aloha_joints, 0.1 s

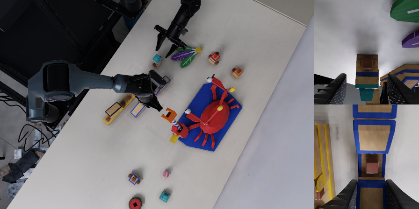R joints 44 122 -80 3 54 -41, 295 -34 38, 0 2 -100, 99 -16 0, 31. L joints 10 107 -39 -59 63 -26, 236 185 48, -7 -75 -66, 100 -8 -1, 50. Camera 453 -195 964, -12 18 -98, 84 55 0
[0.175, 1.867, -0.688, -1.033, 1.093, -0.459, 0.50, 0.773, 2.123, -1.403, 0.059, 0.934, -0.707, 0.31]

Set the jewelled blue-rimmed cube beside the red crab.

[0.132, 1.892, -0.672, -1.087, 1.058, -0.424, 0.52, 0.773, 2.123, -1.403, 0.059, 0.934, -0.707, 0.00]
